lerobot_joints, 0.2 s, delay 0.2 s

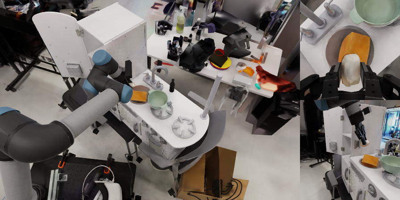R joints -195 -62 84 -133 -102 58, 740 -111 419, 30 -29 -91, -94 -28 -21, 28. Camera 47 -404 1304, 56 14 -81, 24 -97 -1
{"j1.pos": -194.9, "j2.pos": -62.4, "j3.pos": 84.1, "j4.pos": -133.2, "j5.pos": -101.9, "j6.pos": 58.4, "grip.pos": 33}

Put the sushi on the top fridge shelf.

{"j1.pos": -178.7, "j2.pos": -71.4, "j3.pos": 97.4, "j4.pos": -143.3, "j5.pos": -113.3, "j6.pos": 50.2, "grip.pos": 0}
